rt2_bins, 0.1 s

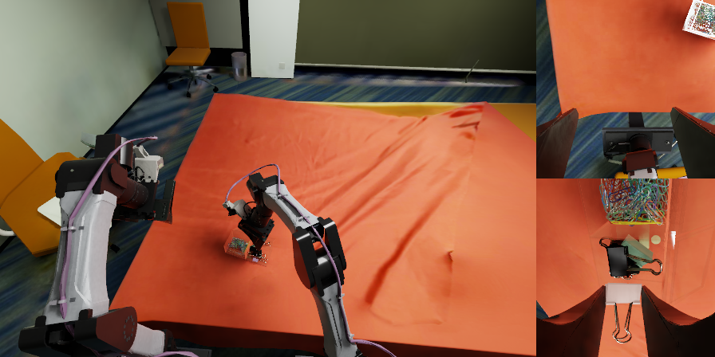R 336 10 77, -16 33 -93, 90 -33 -27, 32. L 270 276 299, 46 -1 -89, 0 -100 1, 87. Camera -80 -40 823, 70 4 -72, 6 -100 1

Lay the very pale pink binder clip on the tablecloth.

0 128 128 137 128 128 128 255 128 128 128 128 128 128 0
